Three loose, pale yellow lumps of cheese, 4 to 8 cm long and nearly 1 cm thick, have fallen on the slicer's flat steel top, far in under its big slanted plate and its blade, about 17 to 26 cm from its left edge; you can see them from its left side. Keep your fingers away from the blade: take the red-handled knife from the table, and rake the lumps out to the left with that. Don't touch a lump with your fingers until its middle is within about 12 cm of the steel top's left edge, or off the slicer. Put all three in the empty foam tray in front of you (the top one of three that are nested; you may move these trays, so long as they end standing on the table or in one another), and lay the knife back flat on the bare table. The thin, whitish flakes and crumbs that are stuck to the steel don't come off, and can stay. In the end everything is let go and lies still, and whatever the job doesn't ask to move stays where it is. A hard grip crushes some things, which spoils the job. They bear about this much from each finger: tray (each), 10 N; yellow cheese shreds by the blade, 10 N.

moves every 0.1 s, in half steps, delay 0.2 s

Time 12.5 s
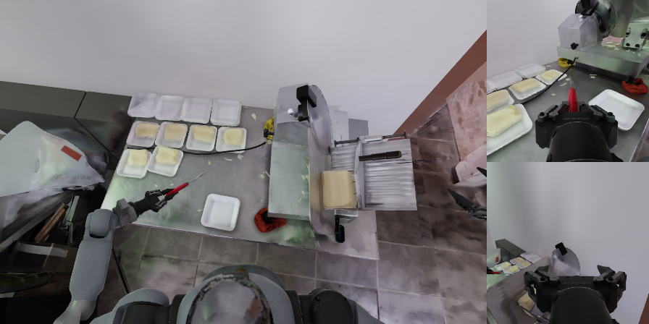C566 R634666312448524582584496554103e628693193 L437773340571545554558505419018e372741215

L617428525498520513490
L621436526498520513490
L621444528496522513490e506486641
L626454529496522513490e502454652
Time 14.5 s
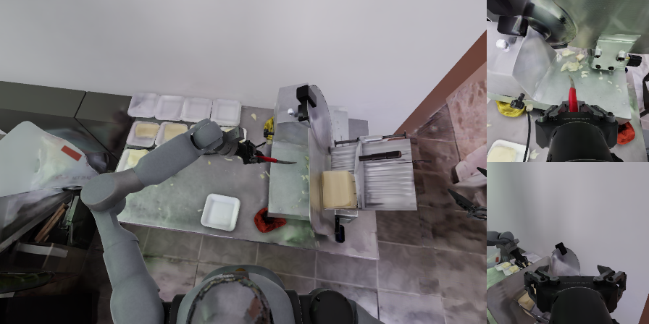C566 R634666312448524582584496554103e628693193 L523750362566574509510504401018e398695307

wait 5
L524498500500500502490
L549498501
L585496498499500506490
L598496504500500508490e595426539
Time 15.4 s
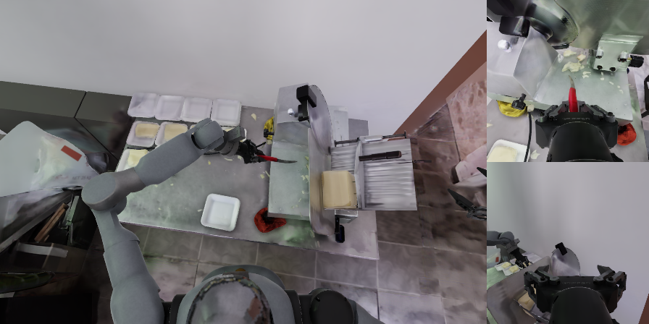C566 R634666312448524582584496554103e628693193 L526750362566574510510504401018e401694308

L595494507502500510490
L581500509501498508490
L561500509
L546498506501500504490e556466508
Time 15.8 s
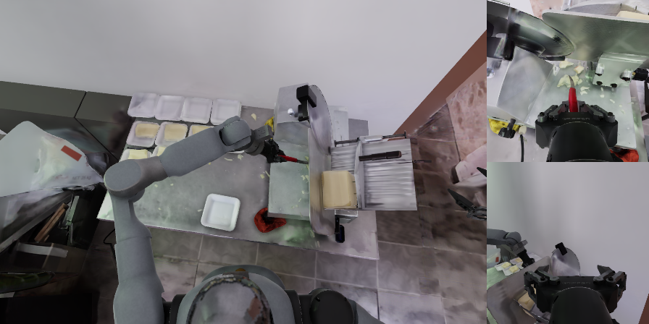C566 R634666312448524582584496554103e628693193 L546749361563577509510504401018e418684315

L522512508e535470504
L507524507
L498532502
L502528498e510486500
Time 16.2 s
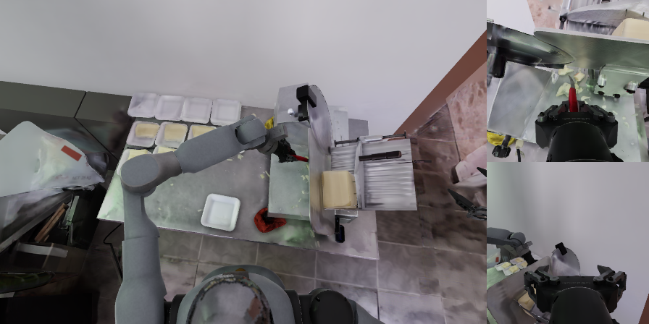C566 R634666312448524582584496554103e628693193 L554749362561578509509505401018e428678317

L480516500499500504490e501468496
L456506506500500508490
L428502509500500510490
L408504507498500513490
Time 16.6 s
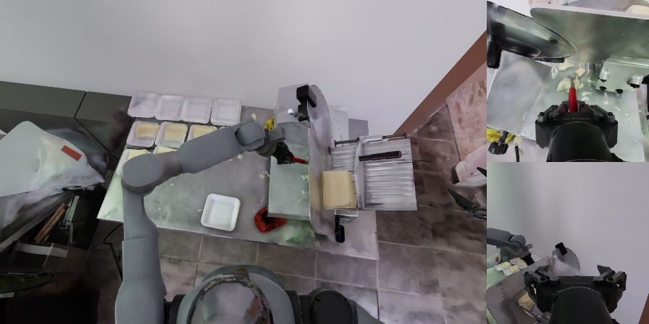C566 R634666312448524582584496554103e628693193 L552754362560579509510504401018e428676316

L401504506499500514490e459450479
L404504508499500514490e467446478
L412504506500500512490
L418506507500498510490
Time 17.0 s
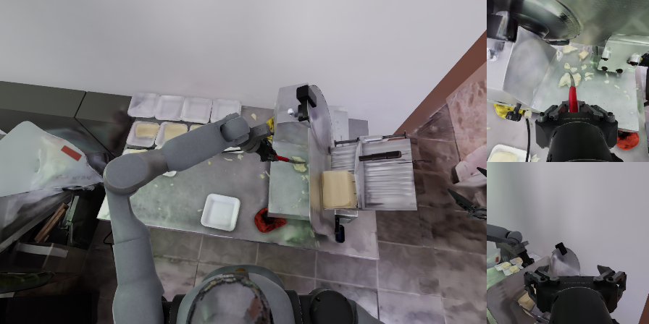C566 R634666312448524582584496554103e628693193 L534754364553584508509504401018e420669313

L439506501498500509490e487466484
L456504502500500508490e501462486
L476502502
L493502497
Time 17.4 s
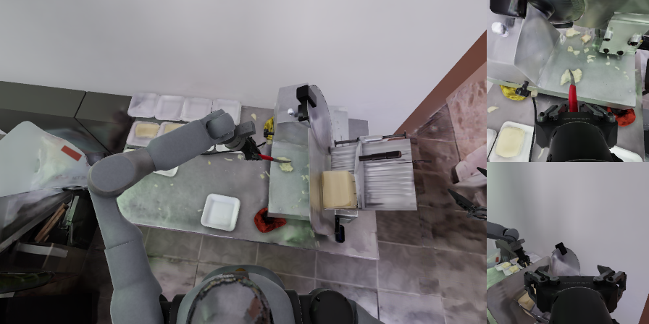C566 R634666312448524582584496554103e628693193 L519754366547588508510504401018e415662310

L499502496
L500502498
L500502498
hold
L502486498
L506472497
L545470502501500496490
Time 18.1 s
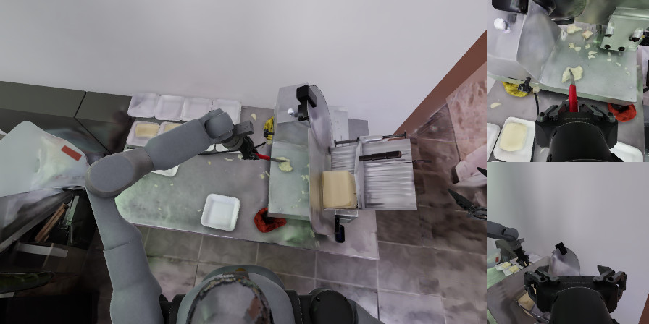C566 R634666312448524582584496554103e628693193 L517754366546588508510504401018e416659309

L582478501500500492490e551490511
L606498499502500487490e563506519
L607512505504498489490
L610518502500496490490
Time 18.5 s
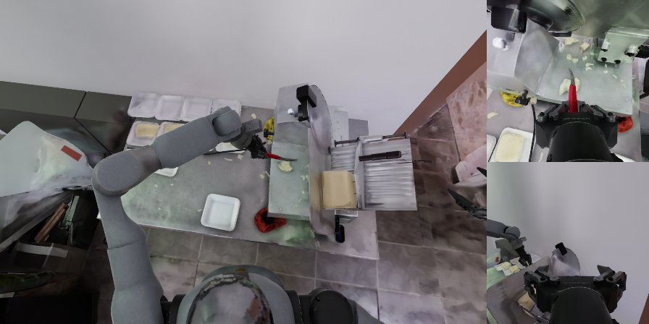C566 R634666312448524582584496554103e628693193 L529750365549586508510504401018e422658310

L616516499500498488490
L604512503502498487490
L594512505502496489490
L572508505500498492490
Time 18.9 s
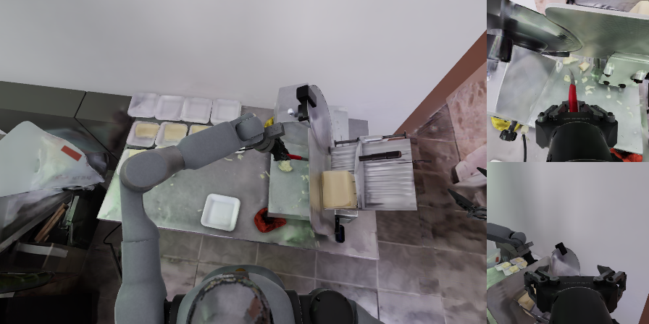C566 R634666312448524582584496554103e628693193 L553754365557582510512504401018e436665315

L555506502501498494490
L532506508
L521508504
L518514507
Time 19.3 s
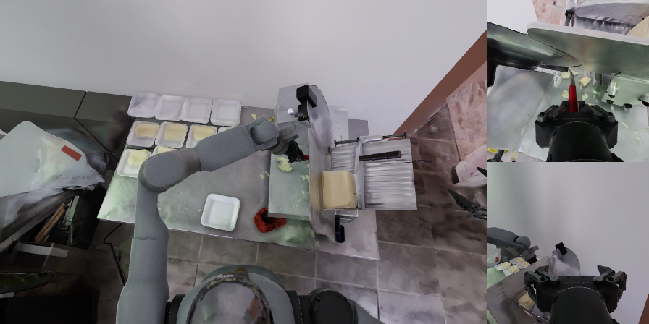C566 R634666312448524582584496554103e628693193 L564755365559580512514504401018e443670316

L520516508
L521512502
L517506503
L486500503498500502490
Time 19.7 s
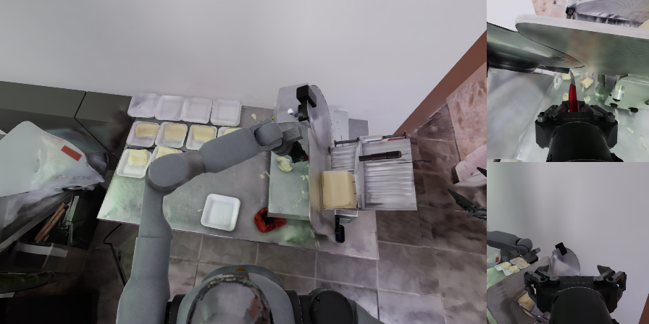C566 R634666312448524582584496554103e628693193 L568758366559580512514505401018e444678318

L457496500498500509490
L421488503497500517490
L401486504498500521490e471418487
L395488505500500520490
